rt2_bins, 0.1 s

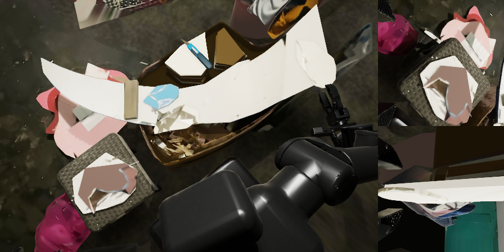R 78 -711 44, 85 -49 -20, 19 -5 98, 36. L 310 471 203, 36 -35 -87, -70 -71 -1, 82. Camera 151 -6 1142, 16 -14 -98, -65 -76 0

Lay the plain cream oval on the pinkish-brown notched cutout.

0 130 127 128 128 128 128 144 128 128 128 128 128 128 0
